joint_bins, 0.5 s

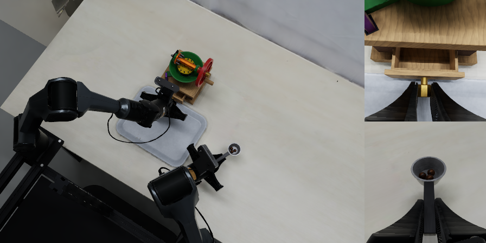R joints 60 111 -21 87 -59 -6, 272 -223 55, 79 -35 -51, -41 -91 -1, 11. L joints -53 121 -69 53 34 -97, 353 21 37, 55 3 -84, 4 -100 -1, 14. Camera -31 -272 1307, 26 17 -95, 54 -84 0

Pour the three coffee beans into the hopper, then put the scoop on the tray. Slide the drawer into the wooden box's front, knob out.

128 128 128 128 128 128 1 134 132 119 123 128 139 31
